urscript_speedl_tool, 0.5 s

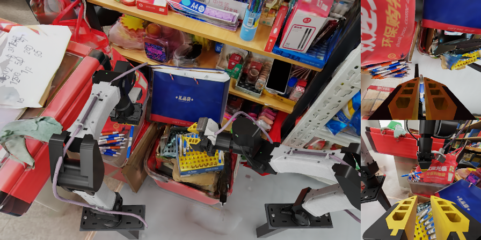R 30 767 374, -92 22 32, 29 -15 95, 24. L -164 811 445, 9 99 5, 99 -8 -14, 5. Camera 959, 0 87 49, 100 0 0

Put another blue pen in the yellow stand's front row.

speedl(in_tool([0.027, -0.018, 0.025, -0.07, 0.37, 0.10]), a=5) # right
rq_move(190) # right
speedl(in_tool([-0.008, 0.054, -0.027, -0.21, -0.56, -1.90]), a=5) # left
rq_move(250) # left
